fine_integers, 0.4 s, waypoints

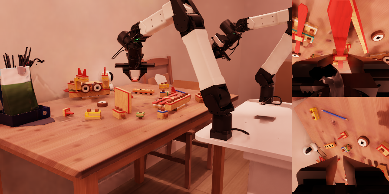R 307 -323 216, 70 9 -71, -69 35 -63, 11. L 476 130 147, 35 -45 -82, 80 60 1, 31. Camera -296 1139 334, 56 -80 -21, -82 -58 0
30681,-32255,21572,-14081,19634,-4708,1059,47622,12975,14741,11452,23000,-3512,3077

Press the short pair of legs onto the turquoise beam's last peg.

30700,-32243,21578,-14072,19618,-4709,944,42236,3595,11735,16373,19744,-5770,1822
